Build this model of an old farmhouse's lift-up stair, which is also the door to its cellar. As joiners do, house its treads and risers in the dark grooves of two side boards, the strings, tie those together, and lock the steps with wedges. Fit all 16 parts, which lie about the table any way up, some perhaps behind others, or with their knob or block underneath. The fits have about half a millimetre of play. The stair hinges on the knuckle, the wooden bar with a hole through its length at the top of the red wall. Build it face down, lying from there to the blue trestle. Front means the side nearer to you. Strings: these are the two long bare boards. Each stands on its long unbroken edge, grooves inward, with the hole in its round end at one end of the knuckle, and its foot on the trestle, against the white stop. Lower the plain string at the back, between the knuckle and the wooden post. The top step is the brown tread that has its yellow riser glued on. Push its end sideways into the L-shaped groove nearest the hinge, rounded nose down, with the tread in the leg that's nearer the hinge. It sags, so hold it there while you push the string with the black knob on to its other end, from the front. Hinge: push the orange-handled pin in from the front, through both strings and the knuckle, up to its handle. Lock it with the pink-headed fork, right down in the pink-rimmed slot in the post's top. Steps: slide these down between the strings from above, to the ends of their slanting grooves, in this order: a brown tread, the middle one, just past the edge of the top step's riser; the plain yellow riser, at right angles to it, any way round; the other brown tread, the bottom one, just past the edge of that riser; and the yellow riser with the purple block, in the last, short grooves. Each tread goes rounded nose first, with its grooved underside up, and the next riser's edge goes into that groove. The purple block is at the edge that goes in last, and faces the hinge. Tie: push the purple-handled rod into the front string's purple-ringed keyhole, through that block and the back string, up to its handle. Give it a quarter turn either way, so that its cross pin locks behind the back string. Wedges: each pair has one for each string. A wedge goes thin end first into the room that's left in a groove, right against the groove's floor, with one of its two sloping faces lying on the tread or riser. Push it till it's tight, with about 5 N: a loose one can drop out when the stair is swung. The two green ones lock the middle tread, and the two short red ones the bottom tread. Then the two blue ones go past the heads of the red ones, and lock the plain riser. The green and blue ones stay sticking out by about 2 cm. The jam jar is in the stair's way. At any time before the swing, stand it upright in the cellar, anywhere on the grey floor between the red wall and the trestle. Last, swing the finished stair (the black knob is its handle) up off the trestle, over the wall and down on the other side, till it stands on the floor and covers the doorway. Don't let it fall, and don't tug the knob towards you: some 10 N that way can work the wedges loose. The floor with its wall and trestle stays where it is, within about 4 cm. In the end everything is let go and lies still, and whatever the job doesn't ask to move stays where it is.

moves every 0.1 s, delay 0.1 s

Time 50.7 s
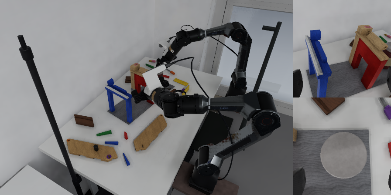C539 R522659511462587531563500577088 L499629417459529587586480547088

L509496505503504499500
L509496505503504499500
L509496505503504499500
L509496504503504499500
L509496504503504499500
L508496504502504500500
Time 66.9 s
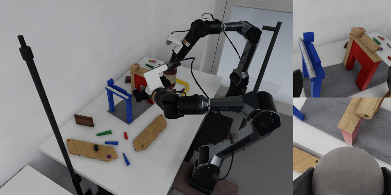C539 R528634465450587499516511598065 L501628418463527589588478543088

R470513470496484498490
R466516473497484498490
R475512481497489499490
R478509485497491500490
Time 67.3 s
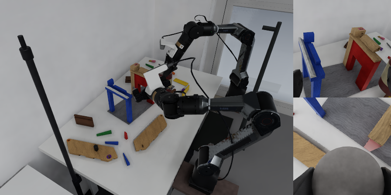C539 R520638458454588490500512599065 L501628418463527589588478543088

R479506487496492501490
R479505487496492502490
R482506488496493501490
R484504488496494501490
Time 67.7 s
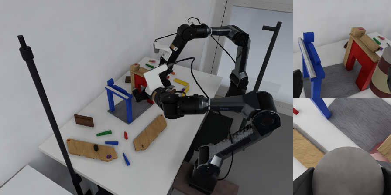C539 R516641456456589486492512599065 L501628418463527589588478543088

R485502489496495502490
R487501489496496502490
R488501489496496502490
R487501489495496502490
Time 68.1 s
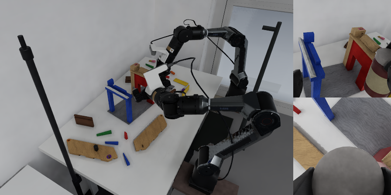C539 R513643455456589484488512599065 L501628418463527589588478543088

R489500490495497502490
R492498491495498502490
R494496491495499502490
R495495491495500502490
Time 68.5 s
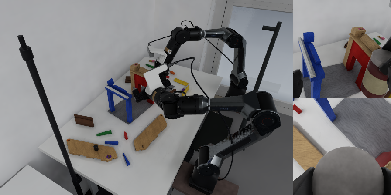C539 R512644455457589483485512598065 L501628418463527589588478543088

R495495491495500502490
R495496491496500502490
R495496492496500502490
R496497491495500502490
R496497491495500502490
R496497492496500502490
R496497492496500502490
R496497491495500502490
R496497491495500502490
R496497492496500502490
R496497492496500502490
R496497491495500502490
R496497491495500502490
R496497492496500502490
R496497492496500502490
R496497491495500502490
R496497491495500502490
R496497492496500502490
R496497492496500502490
R496497492495500502490
R496497491495500502490
R496497492496500502490
R496497492496500502490
R496497491495500502490
R496497491495500502490
R496497492496500502490
R496497492496500502490
R496497492495500502490
R496497491495500502490
R496497492496500502490
R496497492496500502490
R496497491495500502490
R496497492495500502490
R496497492496500502490
R496497492496500502490
R496497491495500502490
R496497491495500502490
R496497492496500502490
R496497492496500502490
R496497492495500502490
R496497491495500502490
R496497491496500502490
R496497492496500502490
R496497492495500502490
R496497491495500502490
R496497492496500502490
R496497492496500502490
R496497492495500502490
R496497492495500502490
R496497492496500502490
R496497492496500502490
R496497492496500502490
R496497491495500502490
R496497491495500502490
R496497492496500502490
R496497492496500502490
R496497491495500502490
R496497491495500502490
R496497492496500502490
R496497492496500502490
R496497492495500502490
R496497492495500502490
R496497492496500502490
R496497492496500502490
R496497492495500502490
R496497491495500502490
R496497492496500502490
R496497492496500502490
R496497491495500502490
R496497492495500502490
R496497492496500502490
R496497492496500502490
R496497491495500502490
R496497491495500502490
R496497492496500502490
R496497492496500502490
R496497492496500502490
R496497491495500502490
R496497491495500502490
R496497492496500502490
R496497492496500502490
R496497491495500502490
R496497492496500502490
R496497492496500502490
R496497491495500502490
R496497491495500502490
R483504490497493503490
R470512488498487503490
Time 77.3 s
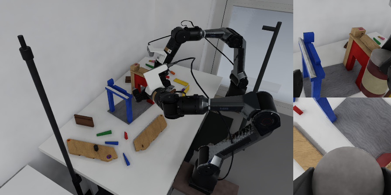C539 R511643455457588482485512598065 L501628418463527589588478543088

R469513488498486504490
R470516490498486504490
R472514492498486504490
R472509492497486506490
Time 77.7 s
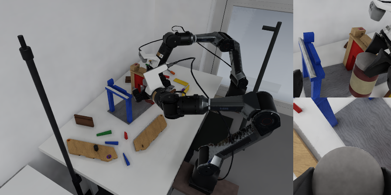C539 R503651454459589479470509595065 L501628418463527589588478543088

R479503492497490506490
R484500492497492505490
R485498492496493505490
R486496492496493505490
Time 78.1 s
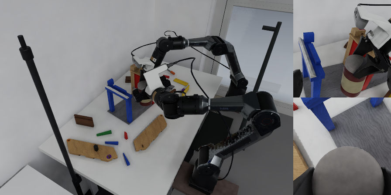C539 R497657455461589476459506591065 L501628418463527589588478543088

R489496493496494505490
R491495493496495504490
R491494492495496504490
R490493492495496505490
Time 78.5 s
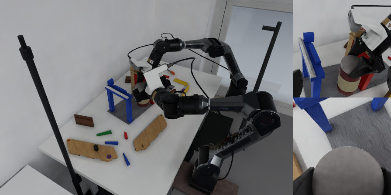C539 R494660456461589475452503588065 L501628418463527589588478543088

R491493492495496504490
R492491491495497504490
R494488491494498504490
R497487490493499503490
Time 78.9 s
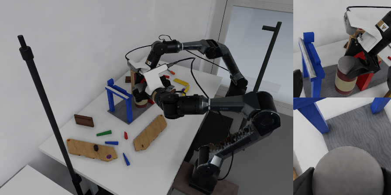C539 R492662457461589475450502586065 L501628418463527589588478543088

R498485490493499503490
R498485490493500503490
R498486490494500503490
R499486489494500503490
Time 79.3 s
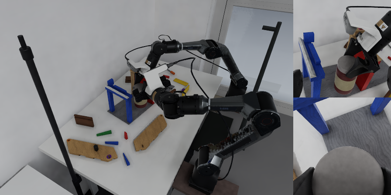C539 R492662457461589474449502586065 L501628418463527589588478543088

R499486489494500503490
R499486489494500503490
R499486489494500503490
R499486489494500503490
R499487491494500503490
R498489493496500503490
R499491496498500502490
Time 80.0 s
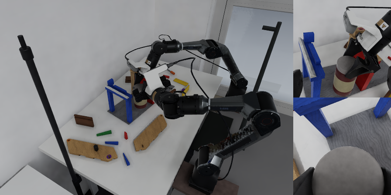C539 R492660455460587471449506586065 L501628418463527589588478543088

R499494498
R499494498
R500494498
R500496498
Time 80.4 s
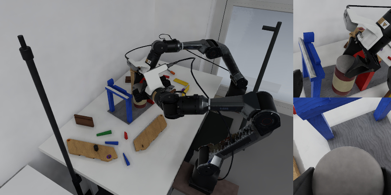C539 R491660455460587471449505586065 L501628418463527589588478543088

R500496498
R501496498
R501497498
R501497498
R501497498
R501497498
R501497498
R500497498
R500497498
R500497498
R500497498
R500497498
R500497498
R500497498
R501498498
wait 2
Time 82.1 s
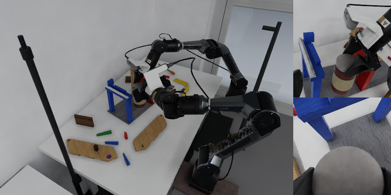C539 R491659455459586471449505586065 L501628418463527589588478543088

R498504502501497501490
R496507504502495501490
R494509505503494501490
R493511507503495501490
R493513508502497500490
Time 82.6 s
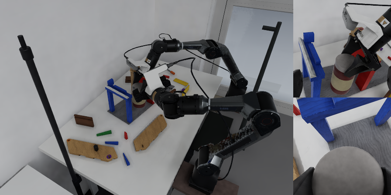C539 R490659454459586470444503583065 L501628418463527589588478543088

R494514509502497500490
R493513509502497500490
R493512509502496500490
R494510508502497500490
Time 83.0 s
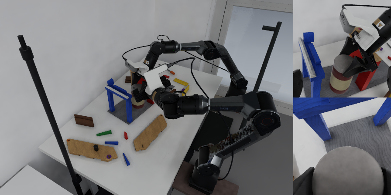C539 R489662455459586470442501581065 L501628418463527589588478543088

R497508507
R499507505
R499506504
R499506504
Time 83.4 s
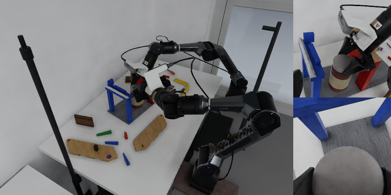C539 R488663456460586470440500580065 L501628418463527589588478543088

R499506504
R499506504
R499506504
R499506504
R499505504
R499503503
R500501502
hold
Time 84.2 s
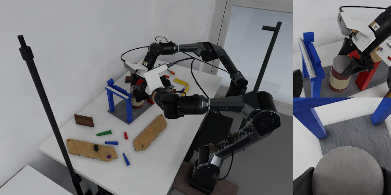C539 R488664457460587470440500580065 L501628418463527589588478543088

hold
R499505502
R498510503
R498510503
R497512503
R496512503
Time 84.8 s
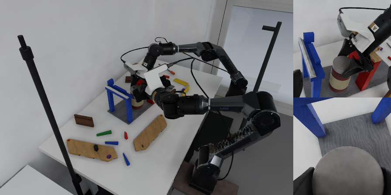C539 R488666458461587470440500580065 L501628418463527589588478543088

R496512502499501501490
R496510502
R497509501
R498508501
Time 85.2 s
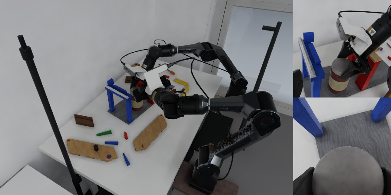C539 R487669458460587470440501580065 L501628418463527589588478543088

R499508501
R499509501
R499505501
R498502501
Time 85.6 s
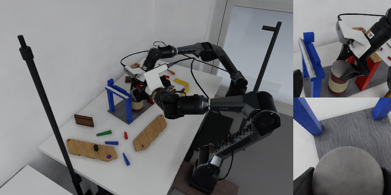C539 R487671458461587470440501580065 L501628418463527589588478543088

hold
hold
R499500500500501501524
R499500500500501501524
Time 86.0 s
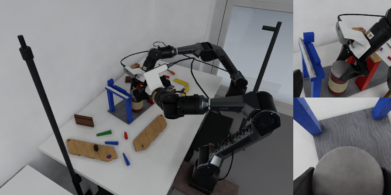C539 R487671458460587470440501580068 L501628418463527589588478543088

R499500500500501501520
R502505500
R504509500
R504510500500500497500
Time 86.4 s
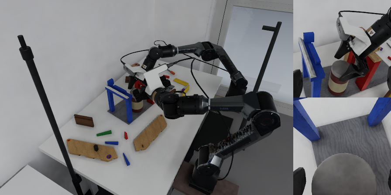C539 R486669458457585469441499580088 L501628418463527589588478543088

R504510500500500497500
R504511500501500496500
R504511501501500496500
R505511501501500496500
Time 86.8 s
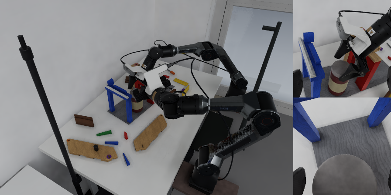C539 R485668458456584469441499581088 L501628418463527589588478543088

R506513501501500496500
R506514501501500496500
R506514501501500496500
R505513501501500496500
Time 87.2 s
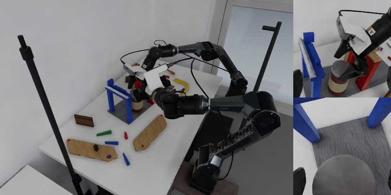C539 R486668458456584469441499581088 L501628418463527589588478543088

R505512501501500496500
R505511501501500496500
R505511501501500496500
R505511501501500496500
R505511501501500496500
R505511501501500496500
R504511501501500496500
R504510501501499497500
R503509501
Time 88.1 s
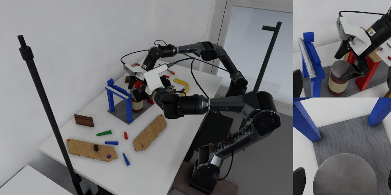C539 R486669458457585469441500581088 L501628418463527589588478543088

R502509501
R502509501
R502509501
R502509501
R502509501
R502508501
R502507501
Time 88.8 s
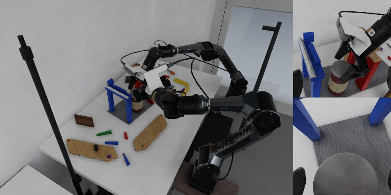C539 R486669458458585469441500580088 L501628418463527589588478543088

R502507501
R502507500
R502506501
R502505501
R501504501
